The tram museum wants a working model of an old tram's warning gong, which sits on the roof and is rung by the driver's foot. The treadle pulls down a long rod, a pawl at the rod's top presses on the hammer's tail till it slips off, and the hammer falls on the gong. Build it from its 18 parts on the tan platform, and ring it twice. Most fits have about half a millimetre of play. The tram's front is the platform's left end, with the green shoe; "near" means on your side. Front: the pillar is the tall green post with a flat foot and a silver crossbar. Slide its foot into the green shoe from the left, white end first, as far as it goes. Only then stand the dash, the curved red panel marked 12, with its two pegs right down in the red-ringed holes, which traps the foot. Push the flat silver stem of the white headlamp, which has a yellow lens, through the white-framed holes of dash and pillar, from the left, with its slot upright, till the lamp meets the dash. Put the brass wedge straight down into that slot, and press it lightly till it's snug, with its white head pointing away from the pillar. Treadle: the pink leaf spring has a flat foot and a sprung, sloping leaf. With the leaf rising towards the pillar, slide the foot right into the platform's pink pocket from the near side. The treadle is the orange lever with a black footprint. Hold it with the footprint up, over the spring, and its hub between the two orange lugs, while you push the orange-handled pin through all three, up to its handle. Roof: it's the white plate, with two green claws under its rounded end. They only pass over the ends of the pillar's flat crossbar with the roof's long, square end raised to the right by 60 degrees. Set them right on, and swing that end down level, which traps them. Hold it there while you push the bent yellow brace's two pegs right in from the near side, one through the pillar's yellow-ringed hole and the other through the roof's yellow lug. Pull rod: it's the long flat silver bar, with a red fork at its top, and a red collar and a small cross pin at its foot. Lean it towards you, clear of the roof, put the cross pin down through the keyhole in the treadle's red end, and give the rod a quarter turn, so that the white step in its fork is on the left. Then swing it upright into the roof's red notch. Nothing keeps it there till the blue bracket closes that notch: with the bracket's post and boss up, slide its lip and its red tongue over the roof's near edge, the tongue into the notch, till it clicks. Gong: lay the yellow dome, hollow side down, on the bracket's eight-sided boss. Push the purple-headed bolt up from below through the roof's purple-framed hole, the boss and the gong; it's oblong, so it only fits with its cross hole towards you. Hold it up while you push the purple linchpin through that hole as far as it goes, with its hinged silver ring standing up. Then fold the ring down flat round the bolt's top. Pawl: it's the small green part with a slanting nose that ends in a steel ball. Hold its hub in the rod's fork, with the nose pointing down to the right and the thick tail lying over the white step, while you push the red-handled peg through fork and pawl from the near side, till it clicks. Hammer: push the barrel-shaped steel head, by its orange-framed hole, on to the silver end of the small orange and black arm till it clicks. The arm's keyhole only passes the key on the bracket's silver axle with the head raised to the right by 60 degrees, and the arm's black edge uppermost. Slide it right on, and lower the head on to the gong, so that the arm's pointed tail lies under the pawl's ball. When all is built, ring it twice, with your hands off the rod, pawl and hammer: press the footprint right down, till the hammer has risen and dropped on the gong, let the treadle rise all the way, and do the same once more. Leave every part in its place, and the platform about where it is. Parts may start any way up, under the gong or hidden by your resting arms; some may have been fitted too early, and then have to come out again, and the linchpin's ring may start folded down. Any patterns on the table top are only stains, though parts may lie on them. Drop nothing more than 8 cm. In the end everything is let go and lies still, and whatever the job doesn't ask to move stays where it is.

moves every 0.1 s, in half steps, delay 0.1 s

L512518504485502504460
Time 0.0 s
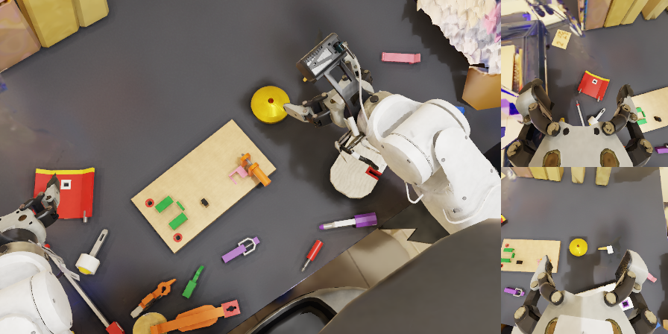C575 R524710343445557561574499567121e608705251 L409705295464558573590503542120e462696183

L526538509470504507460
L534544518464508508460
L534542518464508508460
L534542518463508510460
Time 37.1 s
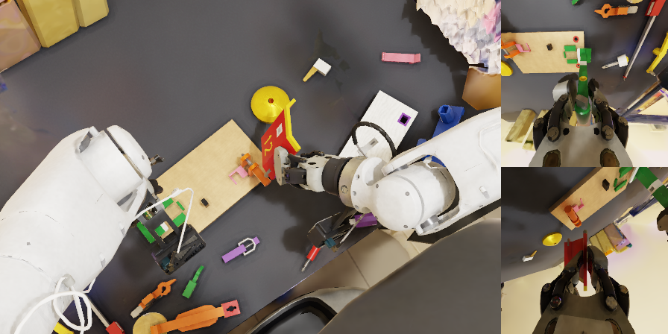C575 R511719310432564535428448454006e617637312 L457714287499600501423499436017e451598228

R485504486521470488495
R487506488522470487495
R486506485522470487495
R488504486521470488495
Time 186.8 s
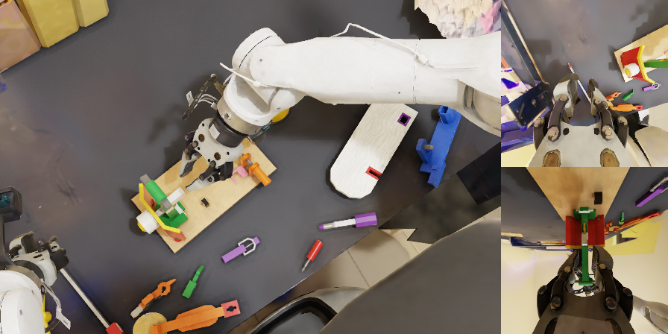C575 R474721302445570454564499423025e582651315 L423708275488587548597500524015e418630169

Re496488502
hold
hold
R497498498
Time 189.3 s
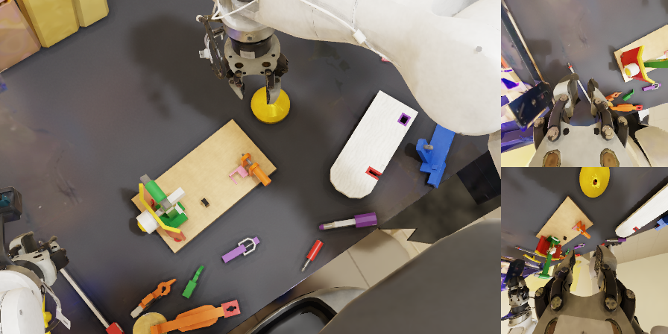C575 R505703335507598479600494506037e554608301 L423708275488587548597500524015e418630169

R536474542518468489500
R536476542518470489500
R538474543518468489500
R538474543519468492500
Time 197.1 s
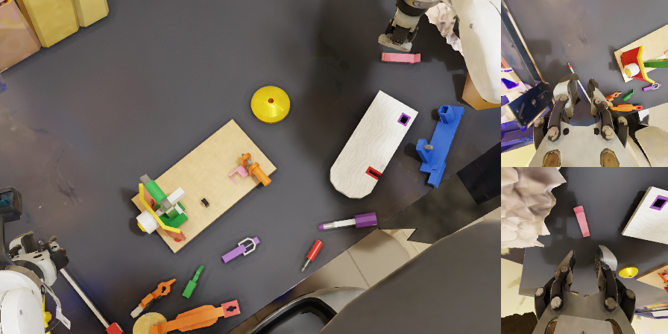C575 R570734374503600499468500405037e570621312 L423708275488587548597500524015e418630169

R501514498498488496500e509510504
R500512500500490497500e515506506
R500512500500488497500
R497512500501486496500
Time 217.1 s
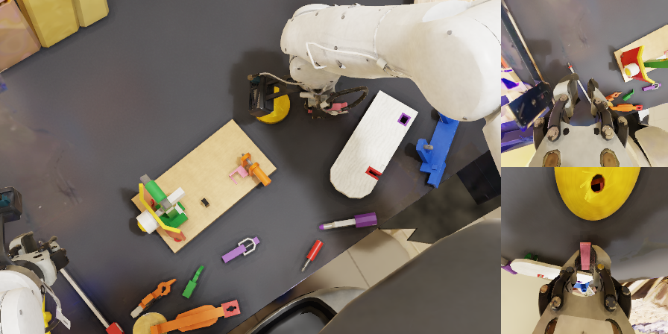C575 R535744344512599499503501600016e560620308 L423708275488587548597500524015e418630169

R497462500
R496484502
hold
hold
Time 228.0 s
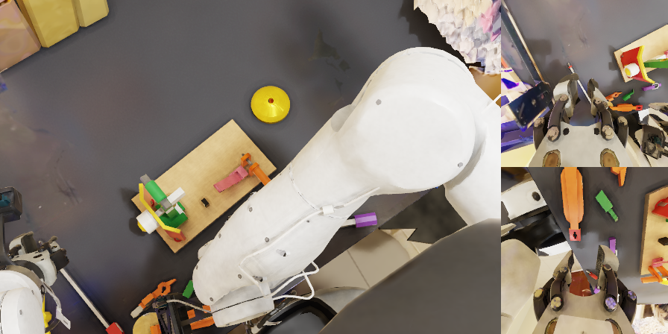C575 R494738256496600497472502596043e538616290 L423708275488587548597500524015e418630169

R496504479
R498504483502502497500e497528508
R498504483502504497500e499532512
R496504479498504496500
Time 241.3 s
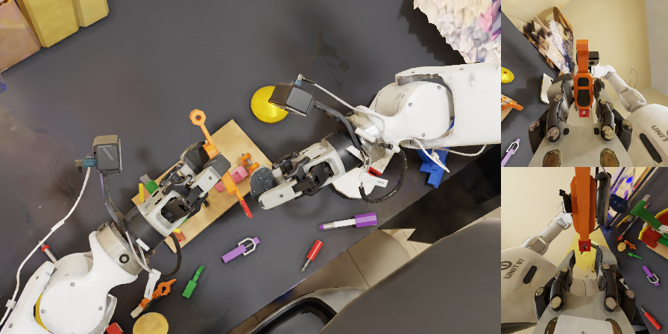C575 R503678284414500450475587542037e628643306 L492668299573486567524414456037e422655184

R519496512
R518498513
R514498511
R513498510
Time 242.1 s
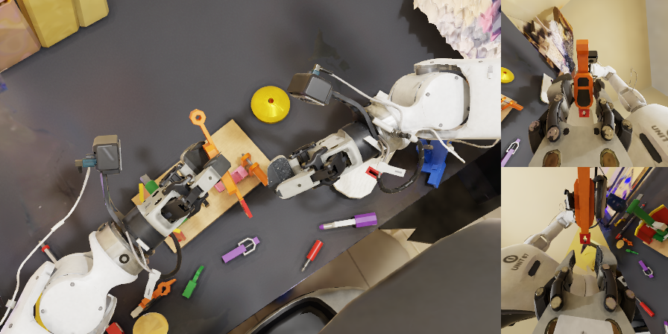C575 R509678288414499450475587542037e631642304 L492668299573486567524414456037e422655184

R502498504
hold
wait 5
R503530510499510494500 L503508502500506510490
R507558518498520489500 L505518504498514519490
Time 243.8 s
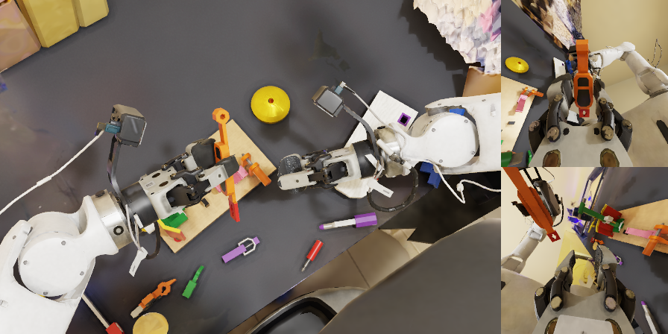C575 R511705297403515481506590543037e634646301 L495677301586514549541423451037e423649195

R508570516495522486500 L504522505499514524490
R509564512496520489500 L504518508498512519490
R507566510497520488500 L504520508498514519490
R506570515498522486500 L504524505498516523490
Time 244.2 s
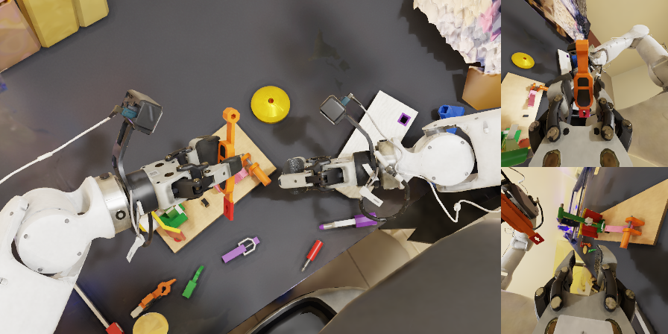C575 R512718302403523496520590539037e632649302 L496681302587528540547429447037e424647201

R507564510497518488500 L504518508499512522490
R507564510497518488500 L504518508499512522490e511496528
R506570515497522488500 L504522505498514523490e513496532
R507564510496520489500 L504516508500512517490
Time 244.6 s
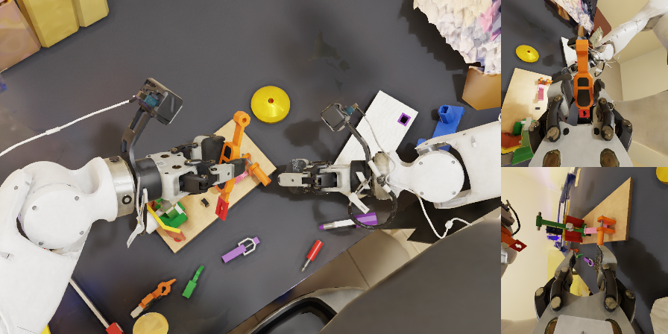C575 R513731306406531511533588534037e629653303 L497686302585542531552436443037e426644207

R504538501498508493500 L503520510499516522490
R501512496 L504528508497520530490
R500502497 L507528510498520533490
L506528509499520532490
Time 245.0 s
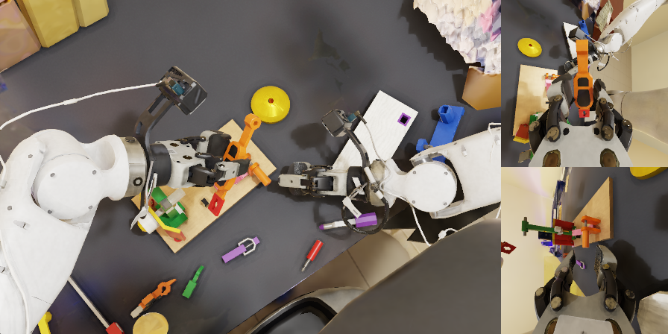C575 R514735306407534514537587532037e627655304 L498691304579558519555446437037e430641216

L506528509497520530490
L504528511497520530490
L511526506499518534490
L516522499501516536490
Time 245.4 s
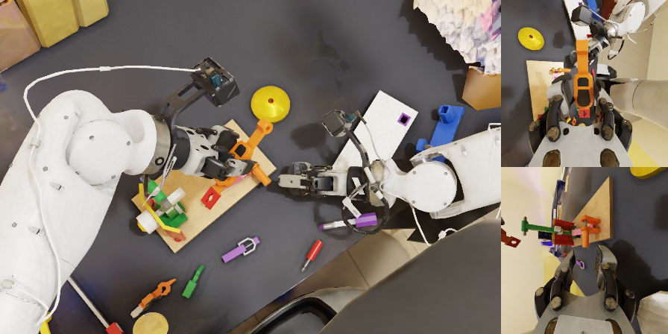C575 R514735306407534514537587532037e627655304 L499697305565575508557458430037e436637225

L504540498502512534490
L488562499504506535490
L488548496500502523490e510512507
L490544497500504520490e511516508
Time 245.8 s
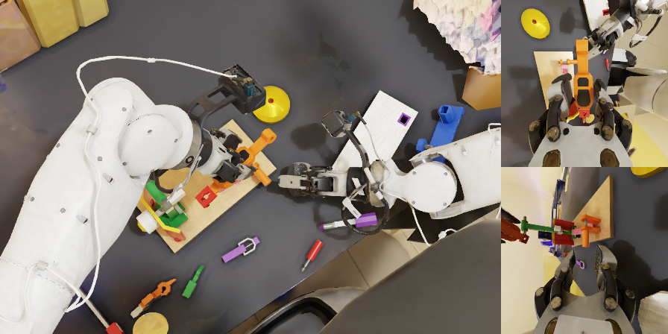C575 R514735306407534514537587532037e627655304 L498706305547588506561473426037e440635229

L483558502502502527490
L487554500500500523490
L488552499502502521490
L483556502502502524490
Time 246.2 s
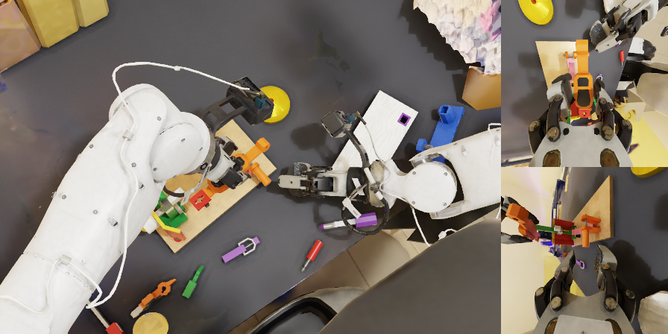C575 R514735306407534514537587532037e626655304 L495716306532594508564485425037e443637231

L484554498500502523490
L492532497500502513490
L493526500500500510490
L492528501502500511490
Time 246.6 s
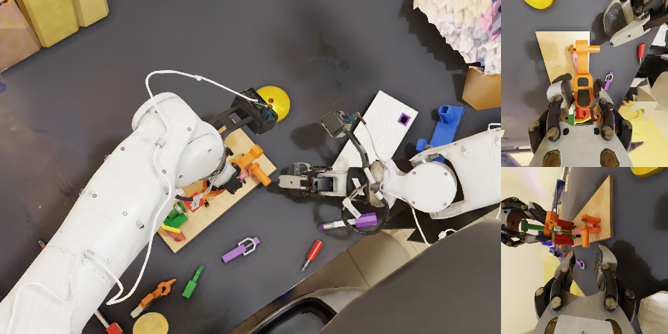C575 R514735306407534514537587532037e626655304 L492723306520598509565493424037e446639233

L493528500502500511490
L492524497500500510490
L497520498500502507490e508516503
L496518499500502507490e506516502
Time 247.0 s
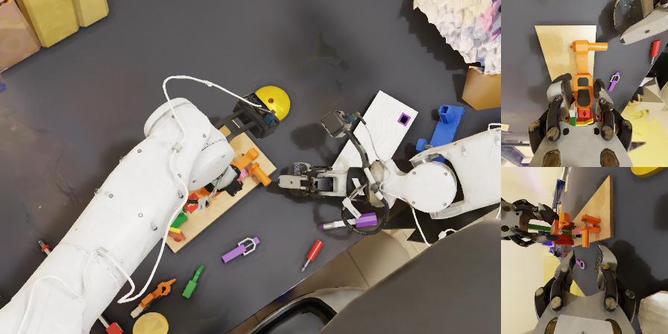C575 R514735306407534514537587532037e626655304 L491728306513599509564499423037e447640234

L497516500499500504490
L497514500501500506490
L493516500500500507490
L497512498
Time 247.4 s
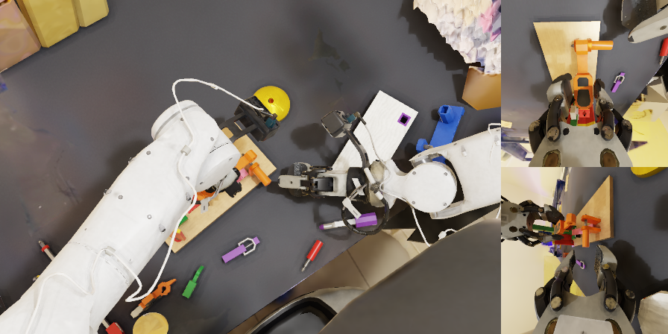C575 R514735306407534514537587532037e626655304 L490730307510599509564501423037e448642235

L498506499
L497502498
L497502498
hold
L497502498
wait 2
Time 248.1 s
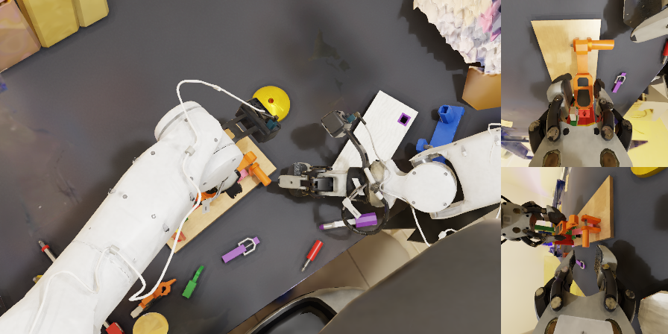C575 R514735306407534514537587532037e626655304 L490731306509599509564501423037e449642235

hold
hold
R496502502498500499490
R490504503498500499490
R485504506500500500494
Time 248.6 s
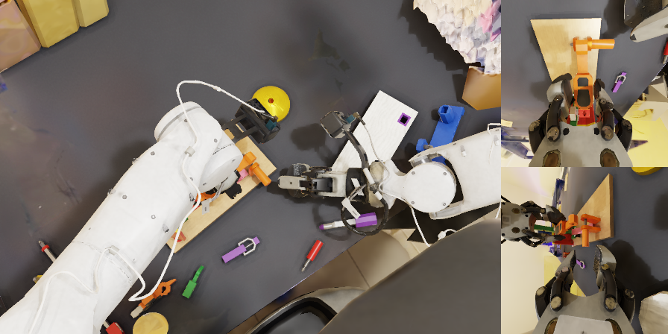C575 R513736306407535513537588531028e626655304 L490731306509599509564501423037e449642235

R491502506
R491504506
R491506506
R488504506
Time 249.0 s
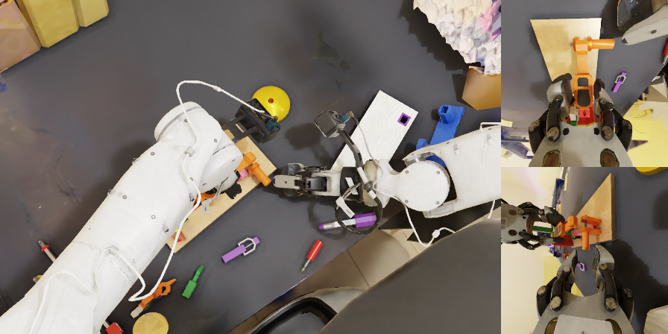C575 R510736306407534513537588531028e624656305 L490731306509599509564501423037e449642235

R492504504
R492504504
R491506506
R488504506
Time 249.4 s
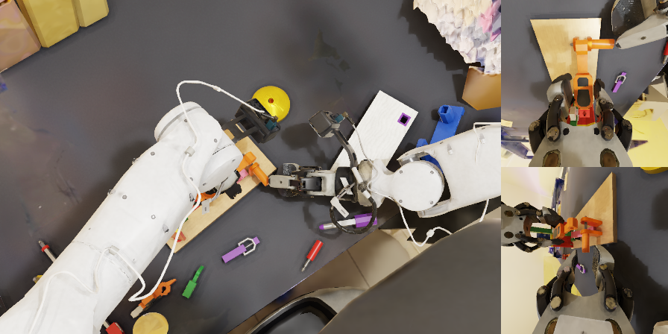C575 R509737306407535513537588531028e622657306 L490731306509599509564501423037e449642235

R491502506
R491504506
R491506506
R488506506
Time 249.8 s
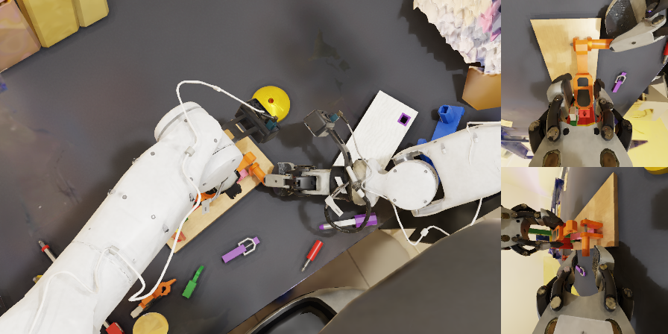C575 R506738307407535513537588531028e620658306 L490731306509599509564501423037e449642235

R492504504
R492504504
R491504506
R488504506
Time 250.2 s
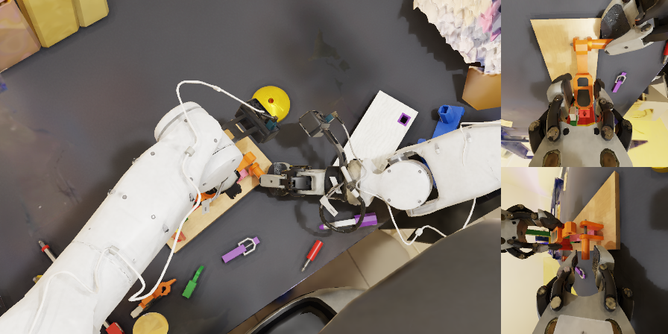C575 R504739307407535513537588531028e618659307 L490731306509599509564501423037e449642235

R492504504
R498502503
R499502504
R499500504
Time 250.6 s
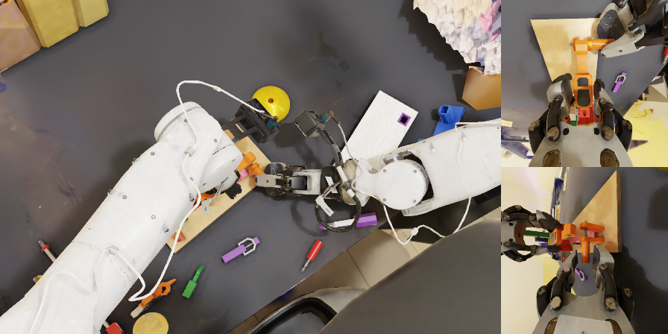C575 R503739308407535513537588531028e617660307 L490731306509599509564501423037e449642235

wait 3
R500500503
R503500502
R502500501498500499473
R502500501498500499473
R500498500500500500485
R500500500500500500486
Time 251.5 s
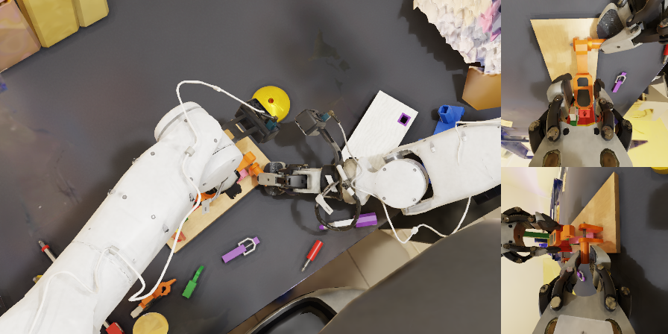C575 R504739308407535513537587531015e617659307 L490731306509599509564501423037e449642235

R500500500500500500486
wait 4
R504500495
R507500490
R510500487
R506500492
R506500492
R508502489
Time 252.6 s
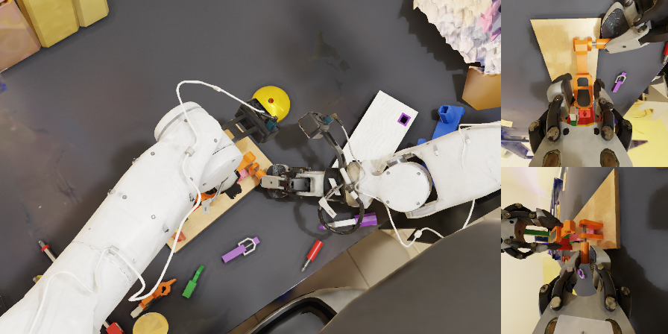C575 R505739306407535513537587531015e618659307 L490731306509599509564501423037e449642235

R510502487
R507502490
R507502490
R510502487
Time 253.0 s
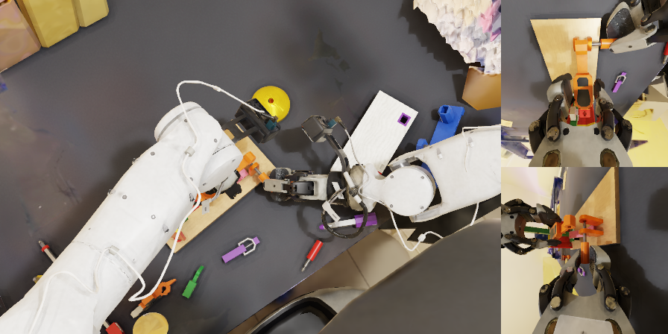C575 R506739305407535513537587531015e619659306 L490731306509599509564501423037e449642235

R511502486
R507502490
R507502490
R508502489
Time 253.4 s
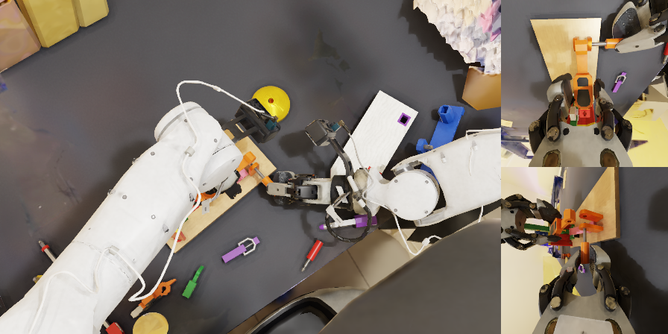C575 R508739303407535513537587531015e620659306 L490731306509599509564501423037e449642235

R511502486
R507502490
R507502490
R508502489
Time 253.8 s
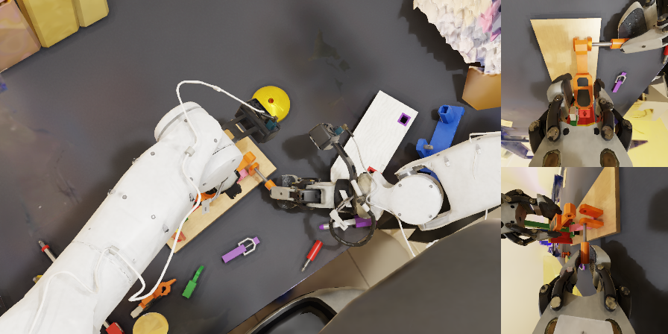C575 R509739301407535513537588531015e622659305 L490731306509599509564501423037e449642235

R511504486
R508504489
R505504494
R502502497
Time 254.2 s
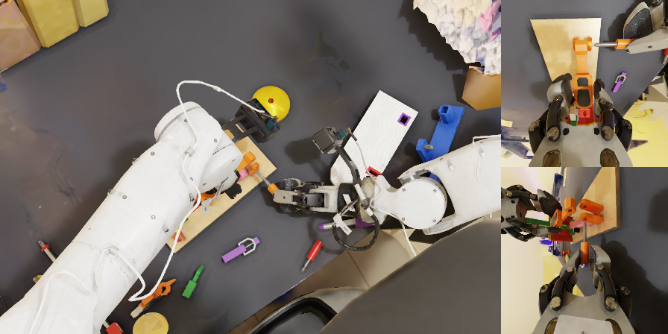C575 R510739300407535513537588531015e622659305 L490731306509599509564501423037e449642235

R503504500
R503504500
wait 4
L500506500
L500512500503502500490
L502514501
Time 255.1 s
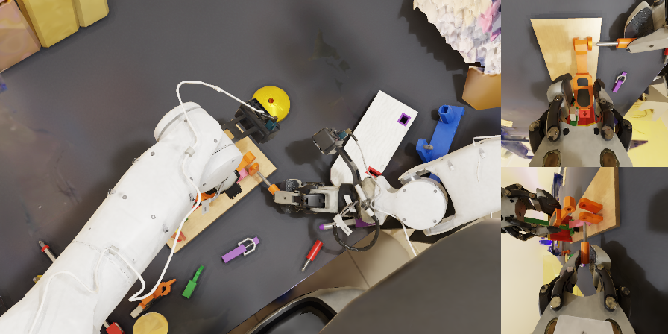C575 R511739300407535513537587531015e622659305 L490732307509599510564502423037e449642235

L501514498
L501516498
L503512500
L503514500
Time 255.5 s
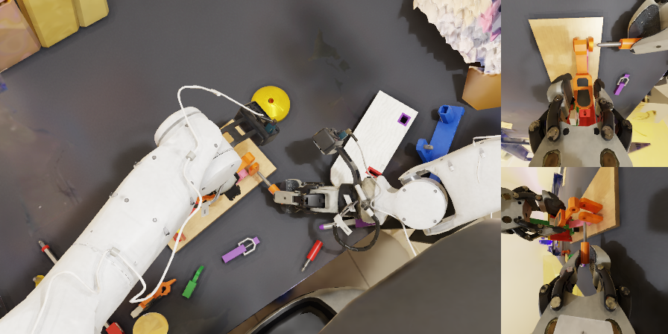C575 R511739300407535513537587531015e622659305 L490734306509599510564502423036e449643235

L503516500
L502514497
L501514498
L501518498
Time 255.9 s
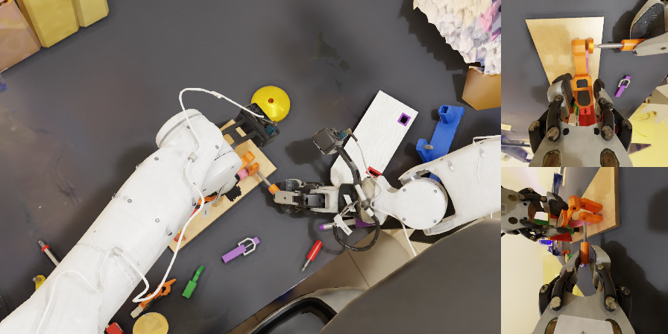C575 R511739300407535513537587531015e622659305 L490736307509599510564502423036e450644235

L501516498
L500500500
L500500500
hold
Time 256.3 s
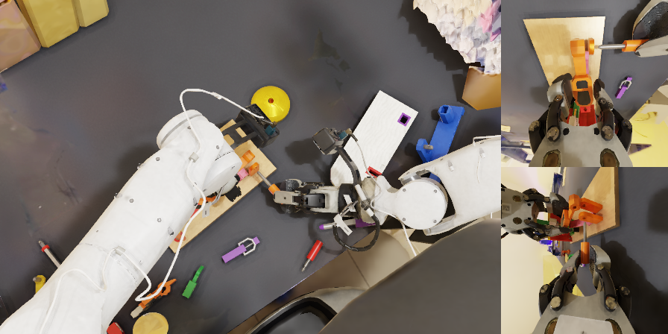C575 R511739300407535513537587531015e622659305 L489737307509599510564502423036e450645235

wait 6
L500496500
L500494500
L500494500
L500496500
L500496500
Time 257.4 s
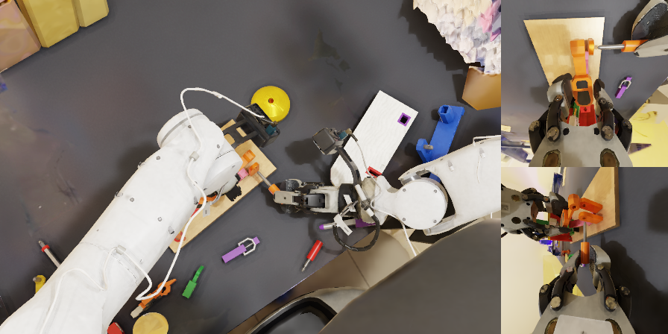C575 R511739300407535513537587531015e622659305 L490737307509599510563502423036e450645235

L499496502
hold
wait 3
L500494497494502505490
L499490494486504509490
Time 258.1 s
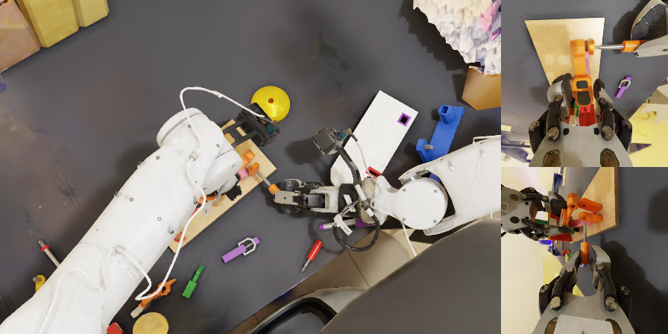C575 R511739300407535513537587531015e622659305 L489736306508599508563501423036e452644236

L504488498484506511490
L500488500483504512490
L500494500487504510490
L502500501490502507490
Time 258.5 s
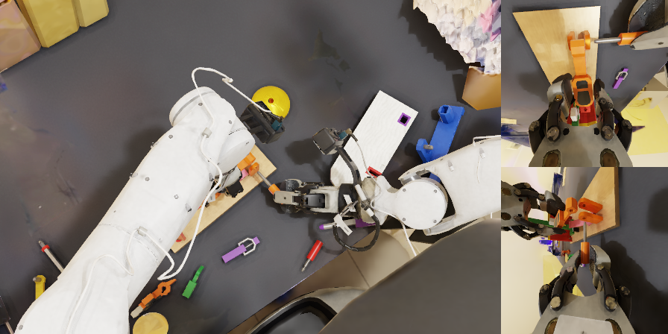C575 R511739300407535513537587531015e622659305 L490734306500600497561497421036e458644240

L500510497495502504490
L501516498
L500514497e509494504
L500516497e511494506
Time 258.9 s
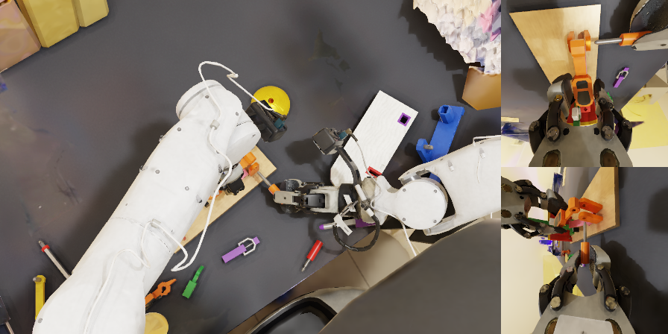C575 R511739300407535513537587531015e622659305 L490735306499600495560496420036e461644242

L500500500500500500490
L500500500
hold
hold
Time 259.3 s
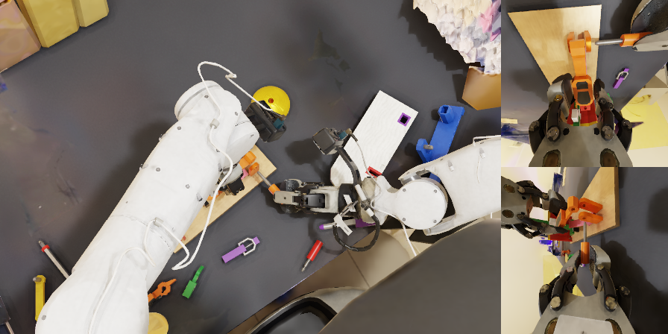C575 R511739300407535513537587531015e622659305 L489735306500600495561496421036e462642242

hold
hold
L500498500
L500496500
L500496500
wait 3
L500492497495502506490
L499486494490502513490
L503490500493502510490
L500502500
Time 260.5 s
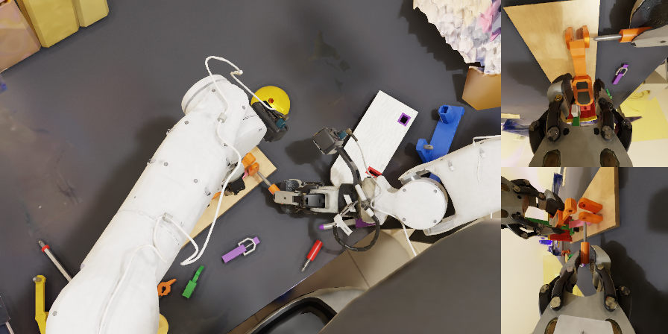C575 R511739300407535513537587531015e622659305 L490733305494599490560495420036e464642243

L497512500
L498516499e514498505
L501518498e515498506
L497510500
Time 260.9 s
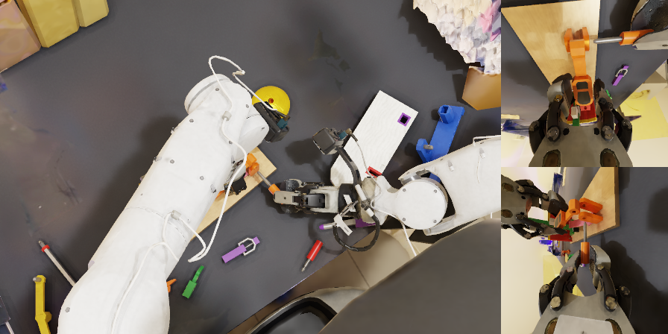C575 R511739300407535513537587531015e622659305 L489735305494599490560495420036e466642244

L500510500
L500514500
L500512500
L500512500
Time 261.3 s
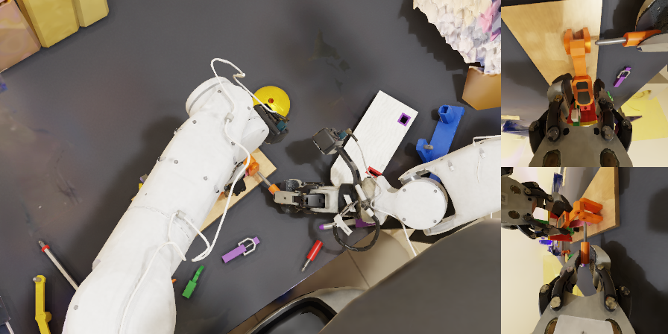C575 R511739300407535513537587531015e622659305 L489737305494599490560495420036e467643244

L500514500
L500512500
L500506500
hold
